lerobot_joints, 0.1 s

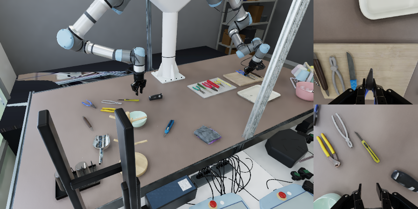R joints 42 -99 121 -80 114 -147, 367 -465 116, 2 -5 -100, -39 92 -6, 43. L joints -61 -93 -92 -88 -137 -19, 416 636 62, -33 3 -94, -8 -100 0, 20. Camera 1445 -870 789, -74 38 -56, 45 89 0
{"right_j1.pos": 42.2, "right_j2.pos": -98.5, "right_j3.pos": 121.0, "right_j4.pos": -80.0, "right_j5.pos": 113.9, "right_j6.pos": -146.8, "right_grip.pos": 49, "left_j1.pos": -60.8, "left_j2.pos": -92.6, "left_j3.pos": -92.1, "left_j4.pos": -88.5, "left_j5.pos": -136.9, "left_j6.pos": -18.6, "left_grip.pos": 23}

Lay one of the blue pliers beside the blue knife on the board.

{"right_j1.pos": 51.3, "right_j2.pos": -100.9, "right_j3.pos": 109.8, "right_j4.pos": -71.8, "right_j5.pos": 117.3, "right_j6.pos": -153.5, "right_grip.pos": 49, "left_j1.pos": -60.8, "left_j2.pos": -92.6, "left_j3.pos": -92.1, "left_j4.pos": -88.5, "left_j5.pos": -136.9, "left_j6.pos": -18.6, "left_grip.pos": 0}
